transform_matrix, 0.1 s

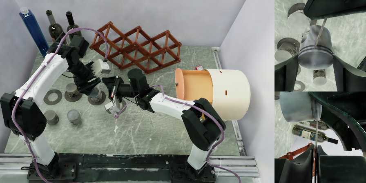R 345 94 208, 23 94 -27, -6 29 95, 2. L 328 170 185, 9 -35 -93, -94 -35 4, 58. Camera -150 -23 944, 52 -3 -85, 0 -100 4
right matrix: -0.972 -0.063 0.226 0.345 0.198 0.291 0.936 0.094 -0.125 0.955 -0.270 0.208; gripper: 0.002
left matrix: 0.338 -0.937 0.091 0.328 -0.869 -0.348 -0.352 0.170 0.362 0.040 -0.931 0.185; gripper: 0.058

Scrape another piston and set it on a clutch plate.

right matrix: -0.975 -0.054 0.217 0.344 0.192 0.296 0.936 0.094 -0.114 0.954 -0.278 0.205; gripper: 0.000
left matrix: 0.703 -0.707 0.080 0.332 -0.641 -0.679 -0.358 0.169 0.307 0.201 -0.930 0.182; gripper: 0.017
